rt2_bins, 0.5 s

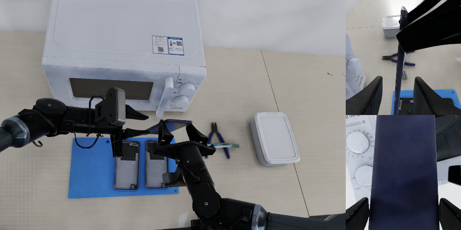R 251 -171 245, 93 15 -34, -5 96 28, 74. L 266 -92 225, 7 -92 -38, -99 -1 -16, 33. Camera -5 -10 867, 41 -22 -88, -8 -98 21

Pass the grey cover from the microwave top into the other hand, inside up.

0 128 128 128 128 128 128 172 129 115 122 128 131 131 173
